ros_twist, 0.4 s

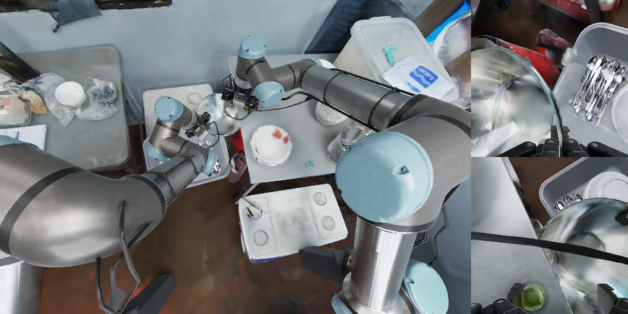R 695 -125 4, 0 0 -100, 47 88 0, 88. L 668 28 -74, 22 -36 -91, -45 78 -42, 6. Camera 243 81 733, 31 -19 -93, -22 -97 12

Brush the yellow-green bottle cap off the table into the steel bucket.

right_twist: {linear: {x: 0.026, y: 0.053, z: 0.013}, angular: {x: 0.00, y: 0.00, z: -0.02}}
right_gripper: {position: 0.088}
left_twist: {linear: {x: 0.006, y: 0.000, z: 0.000}, angular: {x: 0.00, y: 0.00, z: 0.00}}
left_gripper: {position: 0.000}
